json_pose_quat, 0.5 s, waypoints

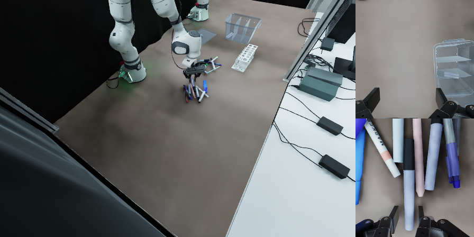R 405 -355 15, 0 -1 -100, -76 -65 1, 34. L 550 524 478, -1 7 -100, -7 -99 -7, 88. Camera 854 -1146 862, -34 44 -83, 83 55 -6
{"right": {"position": [0.405, -0.355, 0.015], "rotation": [0.005, 0.908, -0.419, 0.000], "gripper": 0.034}, "left": {"position": [0.550, 0.524, 0.478], "rotation": [0.035, -0.999, 0.037, 0.007], "gripper": 0.088}}

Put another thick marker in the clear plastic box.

{"right": {"position": [0.403, -0.357, 0.019], "rotation": [0.004, 0.909, -0.417, 0.001], "gripper": 0.000}}
